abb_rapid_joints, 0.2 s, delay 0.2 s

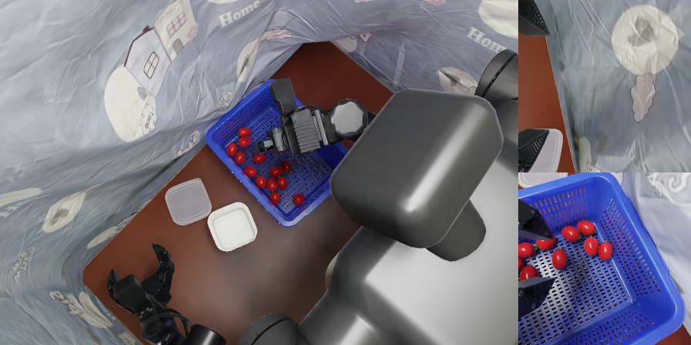R joints 11 -2 11 -105 -70 46 -60, 326 -87 132, 29 11 -95, -46 -86 -23, 46. L joints 25 7 21 -102 -2 15 -33, 372 342 174, 79 -20 -58, -24 -97 1, 103. Camera 122 172 1273, 15 -16 -98, -73 -68 0
T_ROB_R: MoveAbsJ [10.9,-2.2,10.9,-105.4,-70.1,46.3,-60.2], vmax, fine, tool0;
T_ROB_R: g_MoveTo 45.7;
T_ROB_L: MoveAbsJ [24.8,6.7,20.9,-102.4,-2.2,15.3,-33.4], vmax, fine, tool0;
T_ROB_L: g_MoveTo 103.0;

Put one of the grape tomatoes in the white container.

T_ROB_R: MoveAbsJ [4.9,-0.6,12.4,-96.7,-76.4,41.7,-66.8], vmax, fine, tool0;
T_ROB_R: g_MoveTo 44.6;
